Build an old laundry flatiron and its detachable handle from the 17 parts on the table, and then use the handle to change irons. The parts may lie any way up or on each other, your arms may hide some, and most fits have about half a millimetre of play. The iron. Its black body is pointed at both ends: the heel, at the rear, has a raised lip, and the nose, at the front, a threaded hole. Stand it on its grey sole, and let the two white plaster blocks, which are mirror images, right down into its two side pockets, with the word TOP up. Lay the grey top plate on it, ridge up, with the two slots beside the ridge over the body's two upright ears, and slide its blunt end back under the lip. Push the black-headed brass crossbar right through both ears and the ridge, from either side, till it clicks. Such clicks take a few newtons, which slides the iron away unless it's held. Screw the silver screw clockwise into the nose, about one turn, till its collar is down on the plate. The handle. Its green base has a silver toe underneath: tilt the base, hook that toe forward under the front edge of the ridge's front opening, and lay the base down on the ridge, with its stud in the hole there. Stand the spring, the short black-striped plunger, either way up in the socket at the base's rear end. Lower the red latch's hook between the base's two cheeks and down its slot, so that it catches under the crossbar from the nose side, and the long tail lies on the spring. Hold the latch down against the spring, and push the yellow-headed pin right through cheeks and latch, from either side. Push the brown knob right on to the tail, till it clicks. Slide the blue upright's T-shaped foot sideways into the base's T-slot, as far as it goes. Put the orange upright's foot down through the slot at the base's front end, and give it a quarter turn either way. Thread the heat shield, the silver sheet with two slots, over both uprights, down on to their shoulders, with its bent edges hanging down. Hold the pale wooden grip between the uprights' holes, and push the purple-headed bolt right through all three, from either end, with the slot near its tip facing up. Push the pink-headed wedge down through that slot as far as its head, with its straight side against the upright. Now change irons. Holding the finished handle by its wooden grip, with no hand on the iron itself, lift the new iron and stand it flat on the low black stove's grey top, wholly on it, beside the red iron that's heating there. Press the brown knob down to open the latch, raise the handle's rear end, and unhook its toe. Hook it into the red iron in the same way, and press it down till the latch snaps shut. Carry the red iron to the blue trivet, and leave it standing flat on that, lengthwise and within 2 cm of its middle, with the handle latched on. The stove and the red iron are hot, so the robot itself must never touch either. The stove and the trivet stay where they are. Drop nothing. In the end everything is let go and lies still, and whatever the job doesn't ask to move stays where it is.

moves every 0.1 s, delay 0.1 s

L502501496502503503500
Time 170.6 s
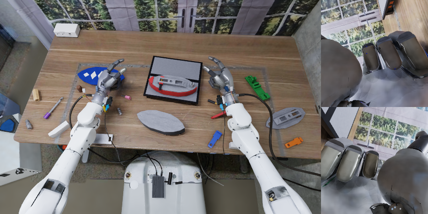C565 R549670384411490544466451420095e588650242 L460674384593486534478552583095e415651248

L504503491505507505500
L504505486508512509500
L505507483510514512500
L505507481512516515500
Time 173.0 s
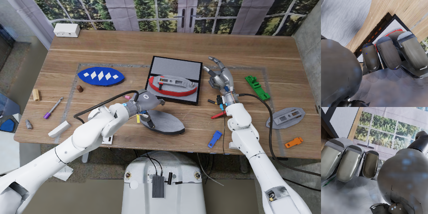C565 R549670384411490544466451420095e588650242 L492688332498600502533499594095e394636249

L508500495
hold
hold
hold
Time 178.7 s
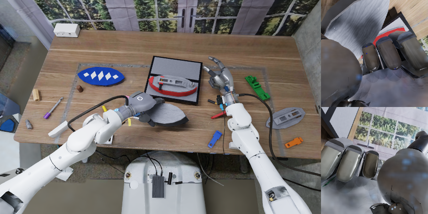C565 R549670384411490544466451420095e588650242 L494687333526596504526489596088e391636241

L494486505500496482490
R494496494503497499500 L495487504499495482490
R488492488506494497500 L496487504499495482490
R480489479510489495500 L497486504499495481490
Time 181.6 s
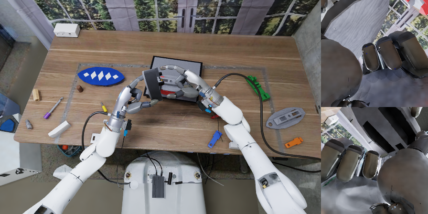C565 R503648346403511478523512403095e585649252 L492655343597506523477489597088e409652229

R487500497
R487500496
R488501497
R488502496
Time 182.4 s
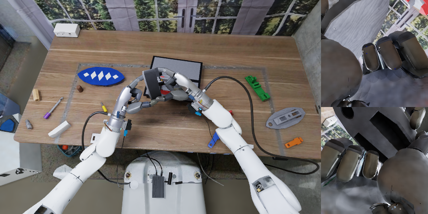C565 R494649344403511479522512403095e582651249 L492655343597506523477489597088e409652229

hold
hold
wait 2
R500500500500500500460
R500500500500500500460
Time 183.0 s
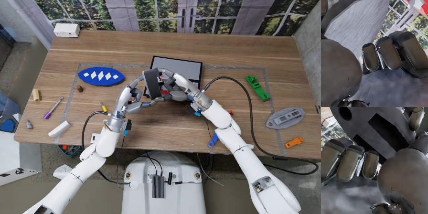C565 R494649343403511479522512403092e582651249 L492655343597506523477489597088e409652229

R500500501500500500460
R500500501500500500460
R500500501500500500460
hold
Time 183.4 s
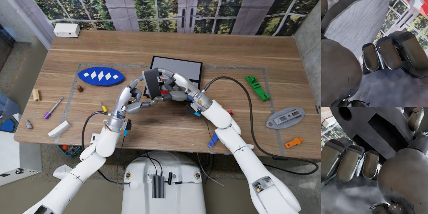C565 R493649343403511479522512403088e582651249 L492655343597506524477489597088e409652229

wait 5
L500500499500500500514
L500500499500500500509
L500500499500500500509
hold
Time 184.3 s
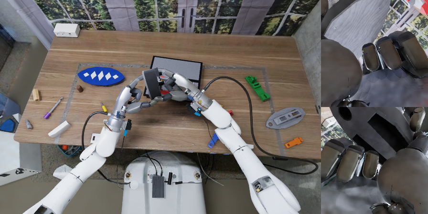C565 R493649343403511479523512403088e582651249 L492655343597506524477488597091e409652229

L500502500
L500502500
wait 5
R506499501 L490501498
R513498502 L480500495
R518498504501501499490 L467499493
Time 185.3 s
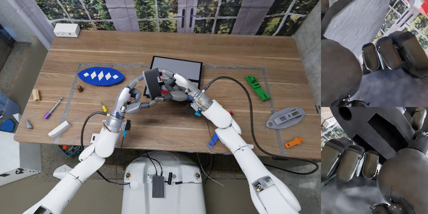C565 R495649343403511478523511403088e582651249 L490655342597506523477489597093e408651228

R518498504 L461498492
R512505500501501492490 L460501493498502508500
R506512497502502486490 L461505494495505515500
R503516492502502483490 L466505497493506521500
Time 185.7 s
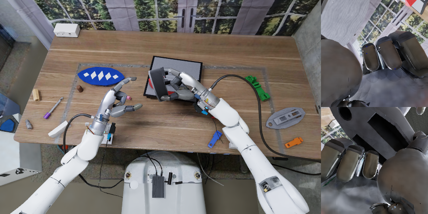C565 R500651345404519480522510403088e587649248 L476655339597513521481490598093e397644225

R500518490502502481490 L473506499492507525500
R500519489502503480490 L477505499491509526487
R499517489503502480490 L478505500491509526487
R498518489503502480490 L476506500492507527500
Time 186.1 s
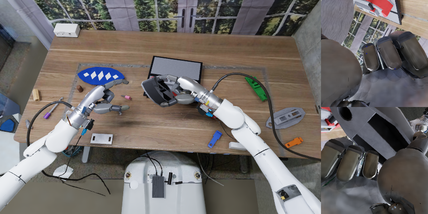C565 R500660342413546485520506402088e596645242 L465659338588547506494499600084e381623226

R498517489502502480490 L475507501492506527500
R498517489502502480490 L472509501493505527500e491462506
R497518489502502480490 L469510502493504527500e496472503
R496519488502502480490 L464509504494502527500
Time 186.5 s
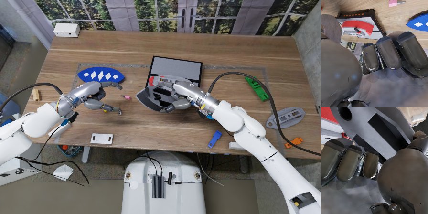C565 R501669339430571490517504402088e603641239 L454664337563577491501510599081e374604230

R495520486502501480490 L462509506496501528500
R494519486502501480490 L460513505497500528500e500489503
R494519488502502480490 L460513505497499527500e500499503
R493517489502502481490 L458513506498497526500
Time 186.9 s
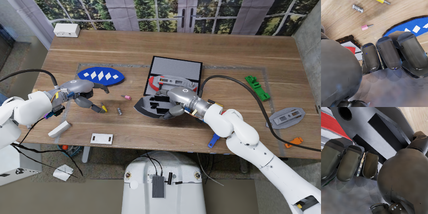C565 R501679336455589495514501401088e604640239 L437671339527595485496517598081e374596232

R492518488501501481490 L457513507499496527500
R491518488501501481490 L455517504499495527489e500506509
R491519488501502480490 L456519503499494526489e501516509
R491524488501501483490 L457522500498491524487
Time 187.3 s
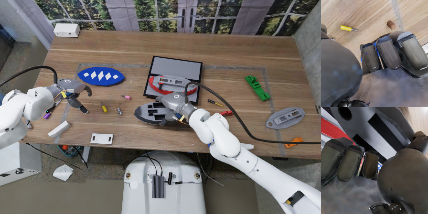C565 R501687333484599499509500400088e599643244 L416678341487598484483514598073e374597235

R490528489501500486490 L459524497498488522491
R495530493500500492490 L464526492499482517485
R496527495 L469529486500478513489e515548505
R500516499 L477528484500477508500e517544503
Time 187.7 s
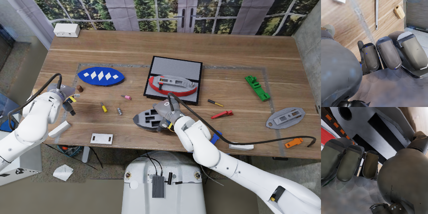C565 R498697331499600501508501400088e593646247 L397687340460589477459505591050e377610238

R500508498 L483527483501477503500
R499501498 L487519488501483502500
L490514491500488501500
L494506496501493501500
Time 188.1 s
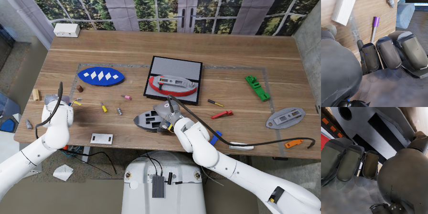C565 R499700330500600500508500400088e592647247 L390695334462586468436500577048e382623240

L498502499
hold
hold
hold
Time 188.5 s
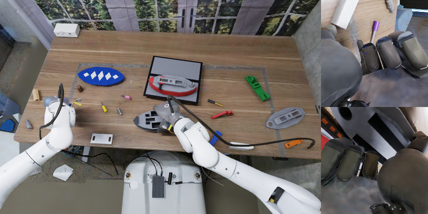C565 R498700330499600500508500400088e592647247 L389696333462586467433499574048e383625240

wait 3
R500506500
R500511500
R501515500
R500515499498500500490
R500511499
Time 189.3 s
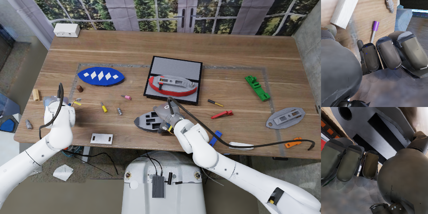C565 R499704330500600500509500400088e592647246 L389696333462587467432499574048e383625240

R500508500
R500506501
R500507500
R499505500
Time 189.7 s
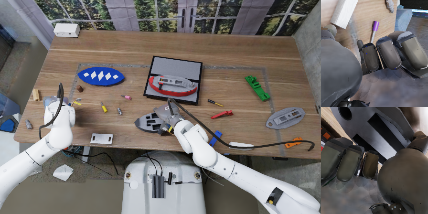C565 R499707330500600499509499400088e592647246 L389696333463587467432499574048e383625240

R499503499
R500502499
R500502499
R500502499
R500502499
R500502499
R500502499
R500502499
R500502499
R500502499500500500514
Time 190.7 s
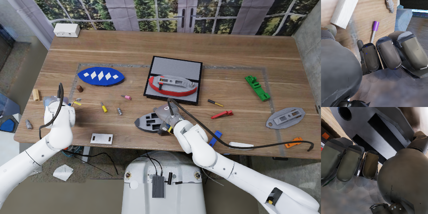C565 R498707330499600500509500400088e591648246 L389696333463587467432499574048e383625240

R501502499500500500510
R501502499500500500509
hold
hold
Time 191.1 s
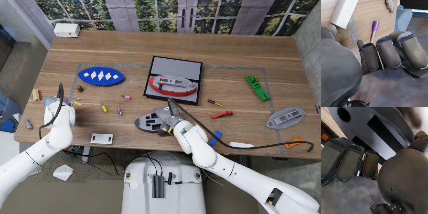C565 R499708330499600499509499400093e591648245 L389696333463587467432499574048e383625240

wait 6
L497508495500500500492
L494516491500499499492
L492519488
L492517490
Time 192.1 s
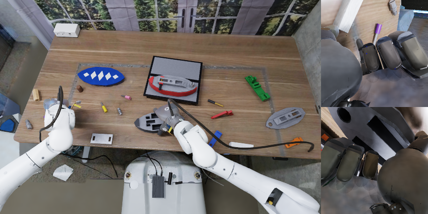C565 R499708330499600500509500400093e592648245 L388700331464587467432500573041e383626239

L494515493499499501492
L495514495499499501492
L498509498
L499503499e498497502
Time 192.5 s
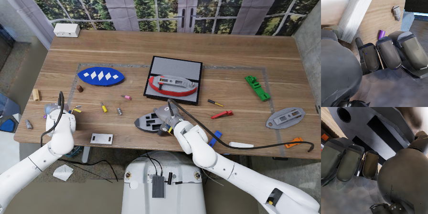C565 R499708330499600500509500400093e592648245 L385706329464587466431500573033e384627237

L500501500500500500468e498496502
L499498501500501500468
L499498501501501500481
L499498501501500501481
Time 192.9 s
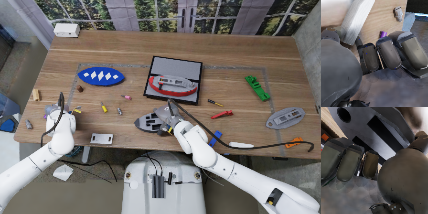C565 R499708330499600500509500400093e592648245 L386706329464587465431501573022e384627238

L499500500500500501481
hold
hold
hold
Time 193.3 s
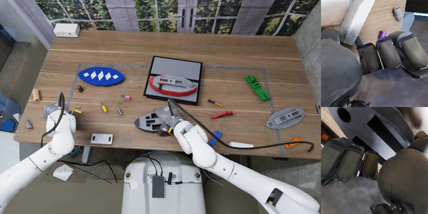C565 R499708330499600500509500400093e592648245 L385706329463586466431500573022e384626238

hold
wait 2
R500489500 L500490500
R500479500 L500480500
R499465505500500504500 L510469506504500494490
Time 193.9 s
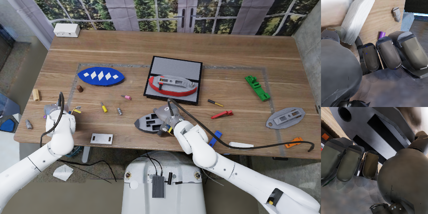C565 R499706329500600499509499400093e592647245 L385704328463586465431500573022e383625237

R499458508499500508500 L519464509506500488490
R499454515498501517486 L530463513510500482490
R498453520497502525486 L538465516512499477490
R502455523497504527495 L541466516513499475490
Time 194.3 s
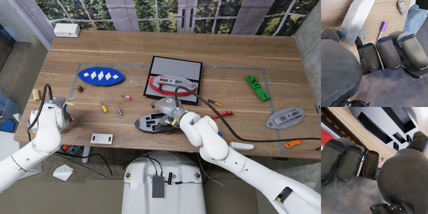C565 R496690332480598495510496401084e596644246 L395692332483595473432509572022e379619234

R503457523496504527500 L539466517513499475490
R503460522495503527500 L538469515513499475490
R503460524496503527500 L537471515514499475490
R502460523495503528483 L537474513513500475490
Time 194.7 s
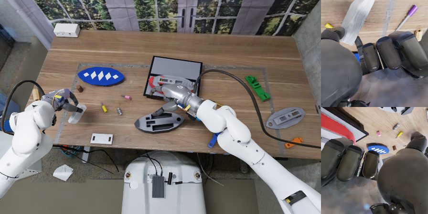C565 R494671339443581489510494401080e599644242 L413680338519598490437520575022e382626225

R501461522495503528483 L536475513513500475490
R501462522495504527477 L535477513514500475490
R499462521494503528483 L534479513514501475490
R495468517495502525500 L533482512513501475490
